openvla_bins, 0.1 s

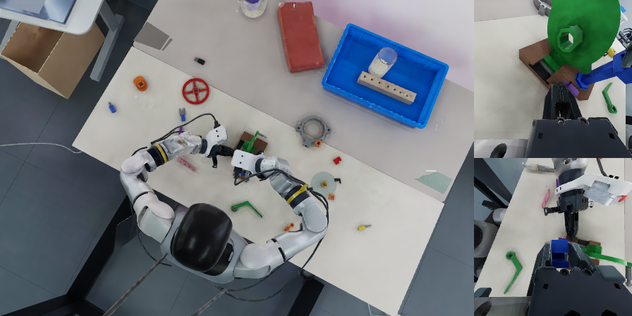R 6 21 1381, -62 -5 78, 26 -95 15, 22. L -12 -19 1459, 83 15 53, 20 81 -55, 0. Camera 1468, 0 -17 -98

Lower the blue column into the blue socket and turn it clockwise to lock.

128 127 128 128 130 140 2 128 128 128 128 128 128 0
